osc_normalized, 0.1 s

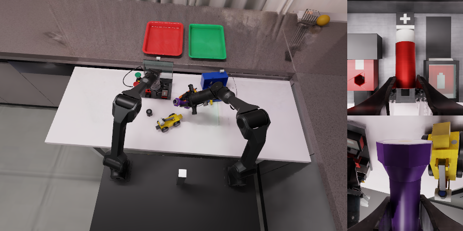R 338 0 137, 4 75 -66, -96 -16 -23, 30. L 472 153 57, 31 -1 -95, -4 -100 -1, 21. Camera -179 37 995, 46 0 -89, 5 -100 2

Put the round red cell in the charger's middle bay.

[0.000, 0.000, 0.000, 0.000, 0.000, 0.000, 1.00, -0.003, -0.003, -0.026, -0.007, -0.024, 0.001, 1.00]
